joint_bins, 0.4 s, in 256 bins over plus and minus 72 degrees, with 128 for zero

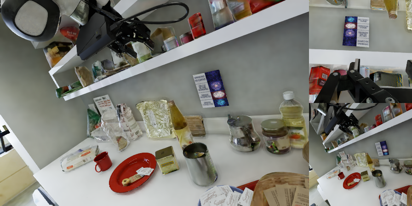R joints -19 1 -7 -108 41 145 -57, 667 -260 516, 73 8 -68, -9 100 1, 73. Camera 283 -613 477, 67 70 -25, 60 -71 -37

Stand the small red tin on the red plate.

117 148 126 163 134 111 127 214
